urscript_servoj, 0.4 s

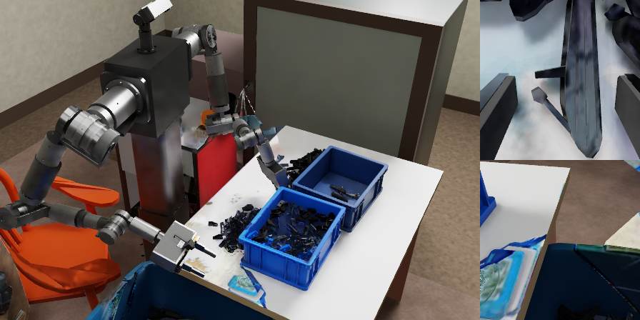R joints 62 -73 -76 -120 27 24 -7, 380 -422 154, 94 -1 -33, -1 -100 0, 80. L joints -103 -100 148 -93 14 109 -101, 448 168 23, 27 17 -95, 72 -69 8, 43. Camera 874 -1473 1332, -28 78 -56, 94 34 0
servoj([1.0833, -1.2803, -1.3313, -2.0924, 0.4754, 0.4205, -0.1193]) # right
rq_move(0) # right
servoj([-1.7964, -1.7534, 2.5855, -1.6233, 0.2375, 1.8975, -1.7648]) # left
rq_move(118) # left

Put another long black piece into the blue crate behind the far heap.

servoj([1.0871, -1.2799, -1.3281, -2.0969, 0.4766, 0.4296, -0.1187]) # right
servoj([-1.7914, -1.7504, 2.5820, -1.6190, 0.2376, 1.8850, -1.7671]) # left
rq_move(115) # left
